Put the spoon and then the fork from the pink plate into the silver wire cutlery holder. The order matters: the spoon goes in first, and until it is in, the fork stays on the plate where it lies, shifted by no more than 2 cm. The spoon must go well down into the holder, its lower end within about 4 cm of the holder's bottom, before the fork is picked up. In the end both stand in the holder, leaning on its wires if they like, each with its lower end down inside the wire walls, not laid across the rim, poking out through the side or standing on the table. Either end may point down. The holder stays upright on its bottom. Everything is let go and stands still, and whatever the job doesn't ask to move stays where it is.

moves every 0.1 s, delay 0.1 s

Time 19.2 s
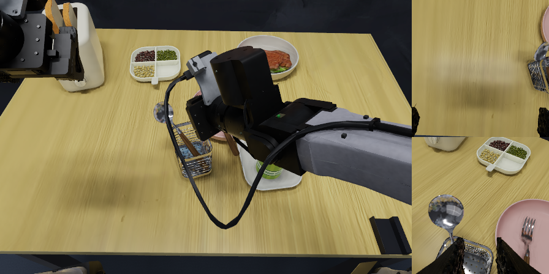C554 R496598344455556570583498555029 L444567328501589545600499500094

R524523510468510486500
R522526508468509487500
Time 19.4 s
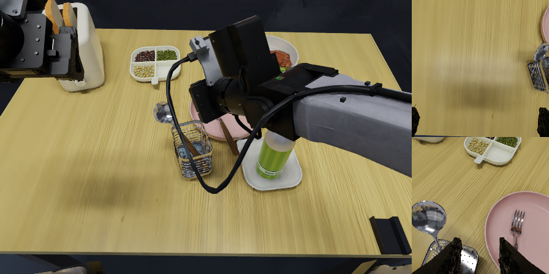C554 R500597349462566565586500550032 L444567328501589545600499500094

R520527506470509488500
R519527504470510488500
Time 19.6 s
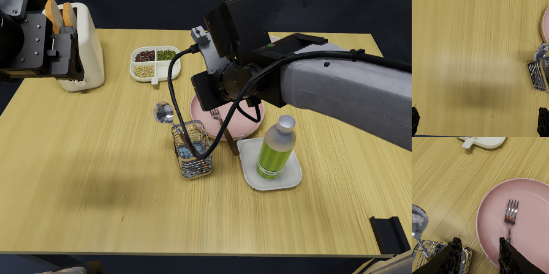C554 R502600354469575558589502546032 L444567328501589545600499500094

R519529502470510488500
R518529501470510488500
